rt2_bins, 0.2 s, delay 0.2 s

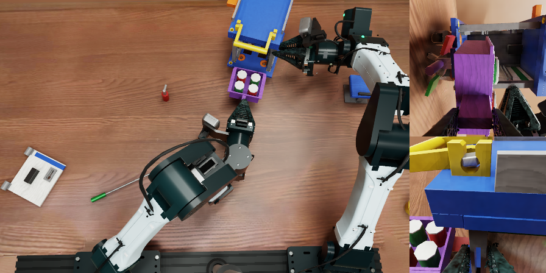R 502 -153 145, 24 94 -23, 97 -24 0, 12. L 383 -64 81, 98 -20 -1, 1 0 100, 22. Camera 18 46 899, 33 -1 -95, -3 -100 0

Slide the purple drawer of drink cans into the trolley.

0 128 128 128 128 128 128 254 128 128 128 128 128 128 225
